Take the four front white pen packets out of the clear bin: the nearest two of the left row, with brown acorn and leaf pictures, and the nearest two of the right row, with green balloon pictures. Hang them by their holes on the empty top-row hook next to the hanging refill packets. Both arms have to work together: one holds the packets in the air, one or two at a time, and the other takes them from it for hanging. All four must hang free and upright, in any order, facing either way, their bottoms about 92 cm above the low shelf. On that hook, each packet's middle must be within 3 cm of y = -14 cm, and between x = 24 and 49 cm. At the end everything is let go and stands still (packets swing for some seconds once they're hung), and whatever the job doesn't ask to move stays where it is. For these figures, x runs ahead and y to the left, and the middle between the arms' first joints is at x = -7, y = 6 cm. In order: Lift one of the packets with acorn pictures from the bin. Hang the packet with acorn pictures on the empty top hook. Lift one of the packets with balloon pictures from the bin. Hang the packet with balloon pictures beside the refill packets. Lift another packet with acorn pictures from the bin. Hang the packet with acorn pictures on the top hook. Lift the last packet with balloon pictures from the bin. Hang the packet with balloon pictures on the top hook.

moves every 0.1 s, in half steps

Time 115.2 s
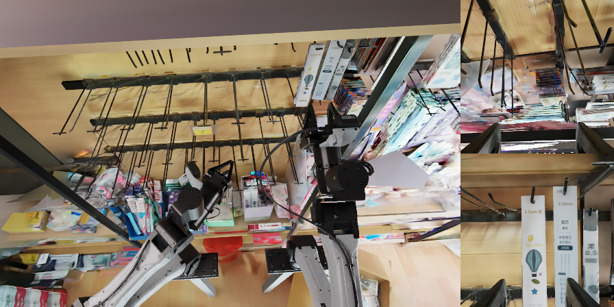C555 R550603355495461592600499505045 L497653344551507585515401500054

hold
hold
hold
hold
hold
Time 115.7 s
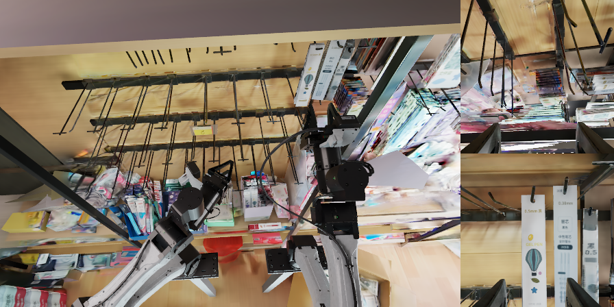C555 R550603355495461592600499505045 L497653344551507585515401500054

hold
hold
hold
hold
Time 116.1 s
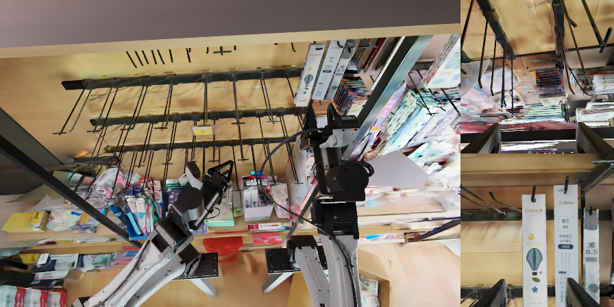C555 R550603355495461592600499505045 L497653344551507585515401500054

hold
hold
hold
hold
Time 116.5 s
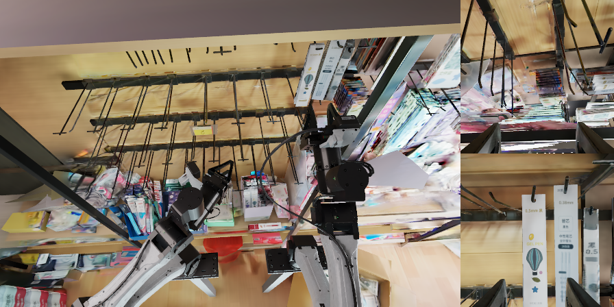C555 R550603355495461592600499505045 L497653344551507585515401500054

hold
hold
hold
hold
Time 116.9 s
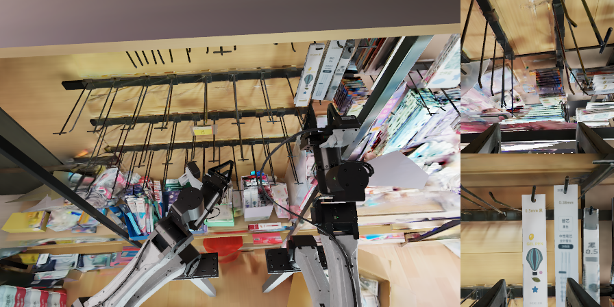C555 R550603355495461592600499505045 L497653344551507585515401500054

hold
hold
hold
hold
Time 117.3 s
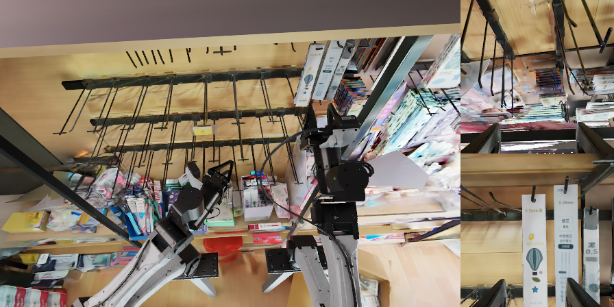C555 R550603355495461592600499505045 L497653344551507585515401500054

done
